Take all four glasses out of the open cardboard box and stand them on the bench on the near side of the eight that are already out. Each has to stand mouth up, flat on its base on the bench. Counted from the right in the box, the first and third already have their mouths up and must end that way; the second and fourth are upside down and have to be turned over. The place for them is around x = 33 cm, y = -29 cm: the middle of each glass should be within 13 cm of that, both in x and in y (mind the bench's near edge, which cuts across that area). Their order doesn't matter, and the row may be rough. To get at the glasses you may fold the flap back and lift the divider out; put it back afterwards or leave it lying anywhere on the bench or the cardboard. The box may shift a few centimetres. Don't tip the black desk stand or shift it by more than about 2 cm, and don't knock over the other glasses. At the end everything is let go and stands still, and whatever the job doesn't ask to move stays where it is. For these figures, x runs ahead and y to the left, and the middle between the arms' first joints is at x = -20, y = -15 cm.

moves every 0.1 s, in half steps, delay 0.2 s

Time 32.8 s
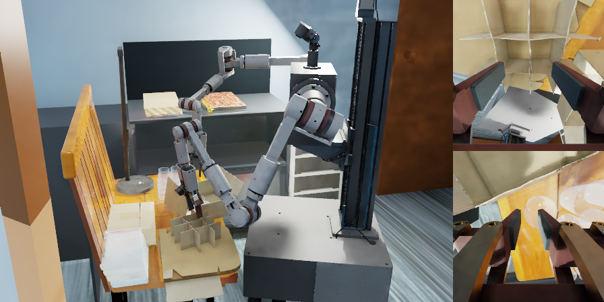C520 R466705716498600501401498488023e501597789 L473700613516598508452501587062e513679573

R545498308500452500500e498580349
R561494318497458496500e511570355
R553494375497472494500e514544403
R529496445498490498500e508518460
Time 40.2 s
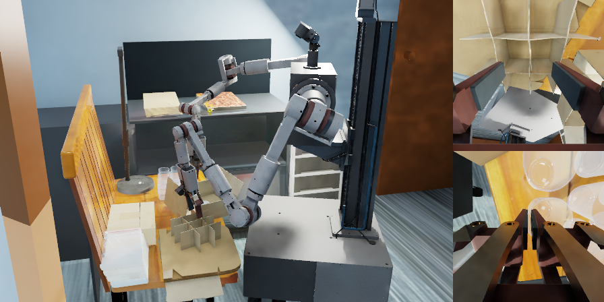C520 R465715731498600500401498489004e505608805 L473700613516598508452501587062e513679573

R500500500500500500516
hold
hold
hold
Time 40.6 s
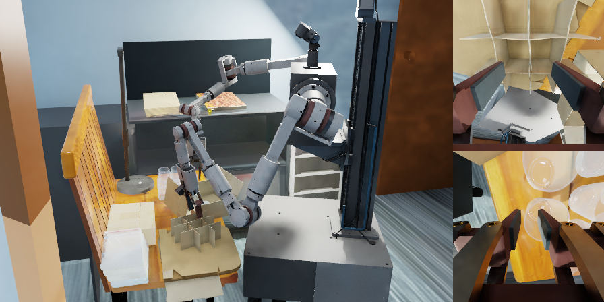C520 R465715731498600500401498489023e505608805 L473700613516598508452501587062e513679573

hold
R500490500
R500480500
R502476500
R500476500
R500474500
R500474500
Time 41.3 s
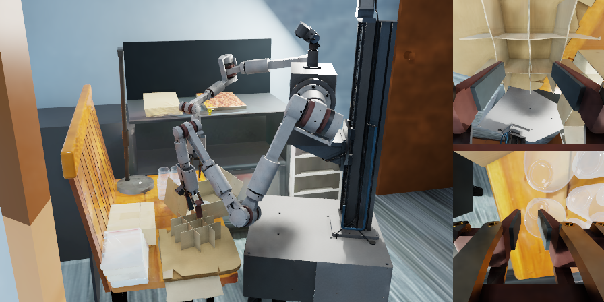C520 R465712731498600500401498488023e505606806 L473700613516598508452501587062e513679573

R500476500
R500476500
R498486500
R498496500
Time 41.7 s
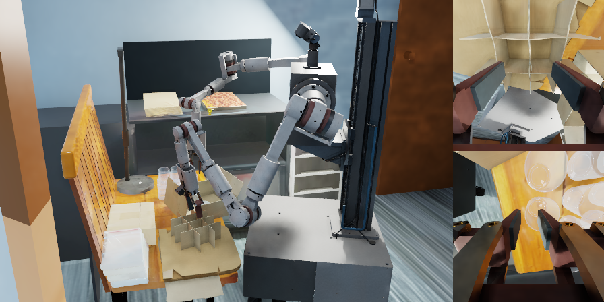C520 R465707731498600500401498488023e505603806 L473700613516598508452501587062e513679573

hold
hold
R504494485492502499500e503502510
R509470450469508496500e513508536
R508428414445514496500e528512567
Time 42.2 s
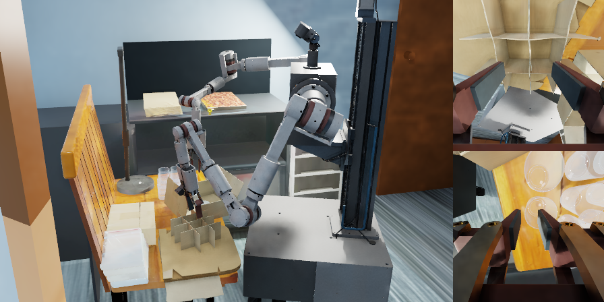C520 R465705731498600499401498489023e506603808 L473700613516598508452501587062e513679573

R495376398427520498500e544516593
R478324406417526502500e559516605
R465282436414530506500e570514607
R456260472419532510500e575512602
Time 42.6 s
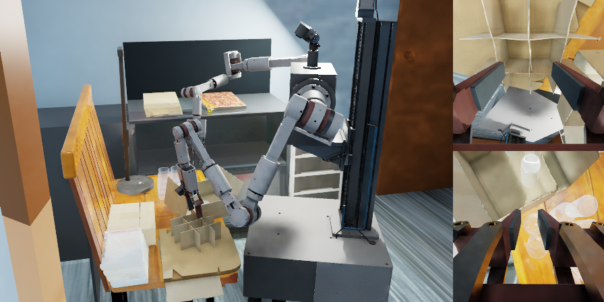C520 R465684711497590456400498502023e512605822 L473700613516598508452501587062e513679573

R455272511433530512500e573506586
R467318527451522509500e557502562
R482386527471514506500e538502539
R492460515488506502500e516500516
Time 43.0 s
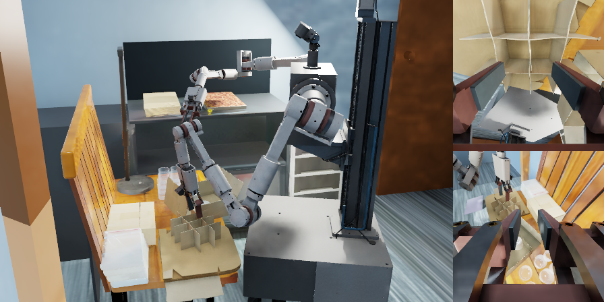C520 R456636705477551417403498525023e526607841 L473700613516598508452501587062e513679573

R499496504
hold
hold
hold
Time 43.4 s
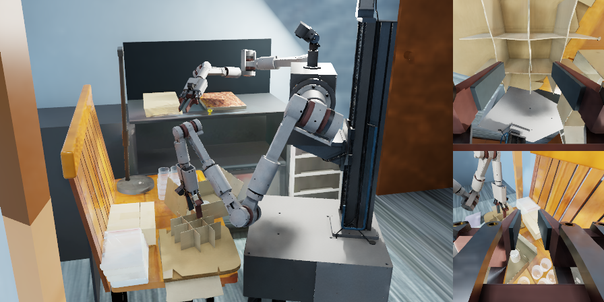C520 R455625708472542414405499530023e531607845 L473700613516598508452501587062e511678575

L488490546e480490529
L468464646e435462596
L462438714499500504500e409434642
L475438677497502507500e429434621
L491468578e468466557
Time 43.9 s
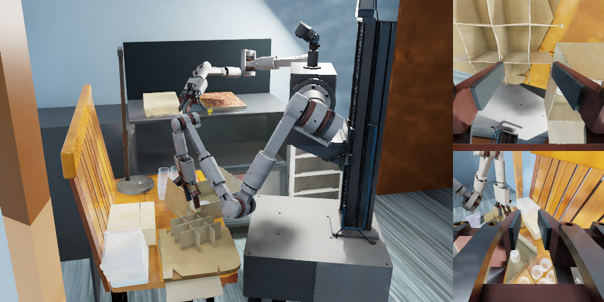C520 R455625708472542414405499530023e531607845 L468693639515599508451501587062e505674585

L498492514
hold
hold
hold
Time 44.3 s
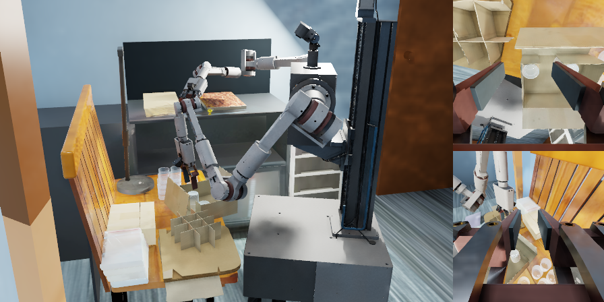C520 R455625708472542414405499530023e531607845 L466688650513599507452500588062e498667598

L497508521498500500500e497496508
L494528572495500505500e492488531
L491550620494500511500e491482552
L496564638492502515500e491478562
L498560624492502515500e492478560
L501540575494504511500e496484541
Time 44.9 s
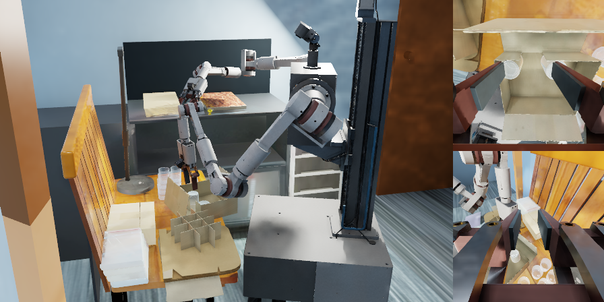C520 R455625708472542414405499530023e531607845 L465699671506600503451500587062e497665605

L500514530497502507500e498494516
L501502504
hold
hold
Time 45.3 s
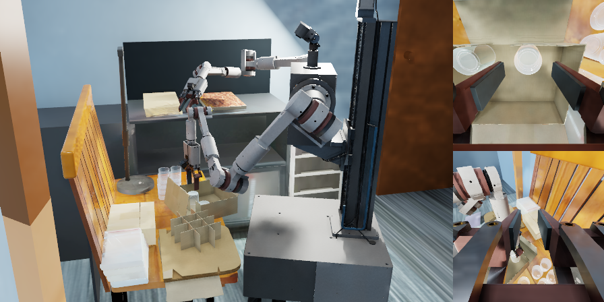C520 R455625708472542414405499530023e531607845 L465704682501600500452500588062e496663611

hold
L500512500
L500522500
L500526498
L500526498
L500526498
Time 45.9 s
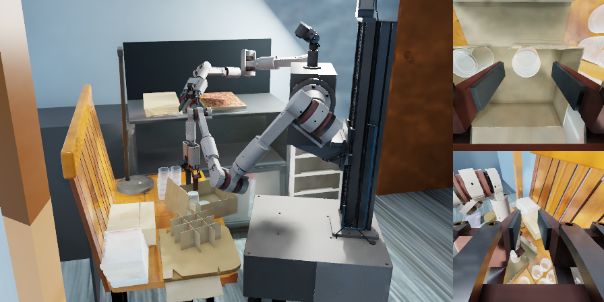C520 R455625708472542414405499530023e531607845 L464706682500600501451499587062e496664610

L500526498
L500526498
L500526500
L502526500
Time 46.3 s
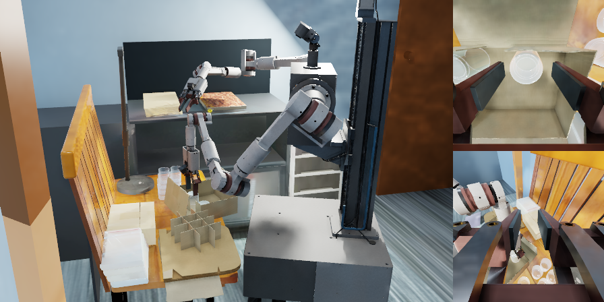C520 R455625708472542414405499530023e531607845 L464712682500600501451499587062e498666609

L502526498
L500514498500500498460
L500504498500500498460e509506507
L500500500500502500460e507506507
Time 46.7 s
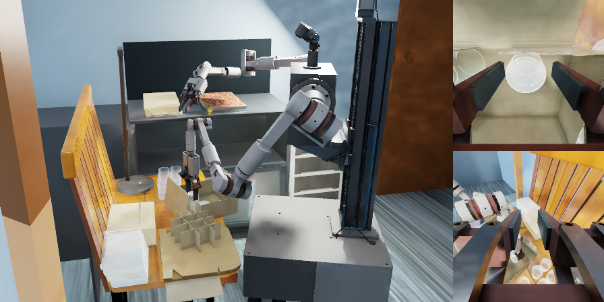C520 R455625708472542414405499530023e531607845 L464717681500600500451500587051e499667608

L500500502500500500460
L500500502500500500460
L500500500500500500460
L502488500
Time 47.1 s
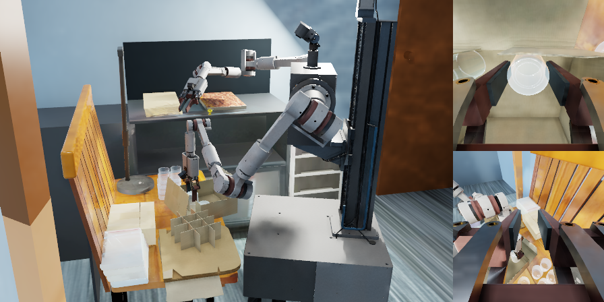C520 R455625708472542414405499530023e531607845 L464717681500600500451500587047e500668609

L504476501
L503474504
L503474504
L503472504
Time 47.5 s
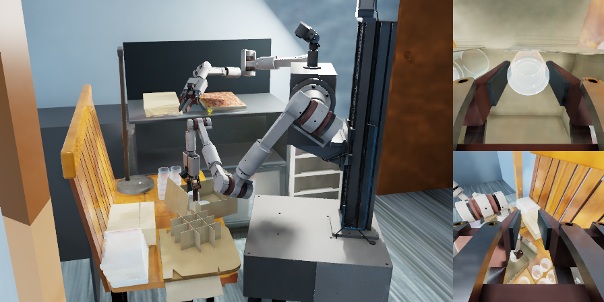C520 R455625708472542414405499530023e531607845 L465715680501600499452501588047e500668609

L503472504
L503472504
L503474504
L503474504
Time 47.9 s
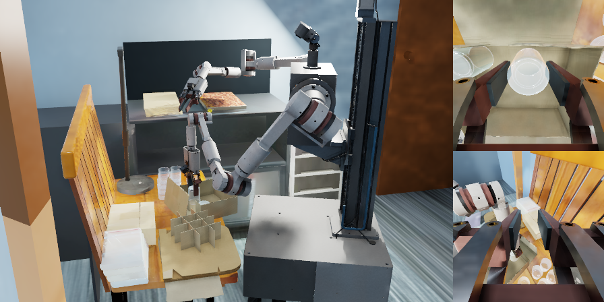C520 R455625708472542414405499530023e531607845 L466710681501600499452501588047e498666611

L503472504
L503472504
L503474504
L503472504
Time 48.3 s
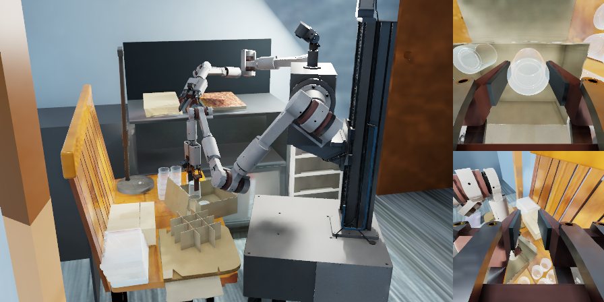C520 R455625708472542414405499530023e531607845 L466704681501600499452501587047e497664613

L503472504
L503472504e486482498
L505472503e483480496
L502472502
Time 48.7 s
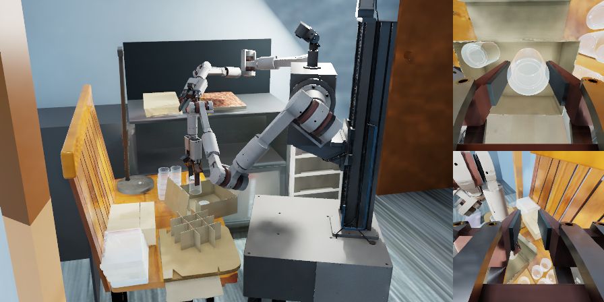C520 R455625708472542414405499530023e531607845 L467697683501600500451501587047e496661615

L502474502
L500484502
L498496502
hold
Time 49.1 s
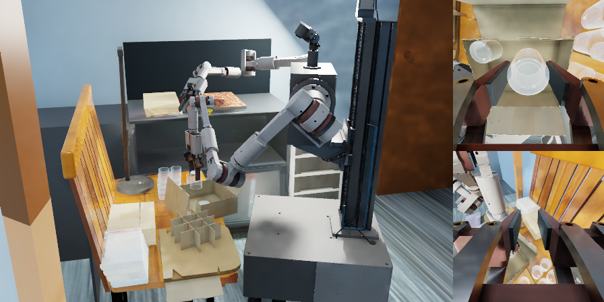C520 R455625708472542414405499530023e531607845 L468692682501600499452501587047e494658615

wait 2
L503502504504500497490e502502498
L512504510508498489490e504506497
L521508519515494476490e506510497
L527506531523492464490e510514497
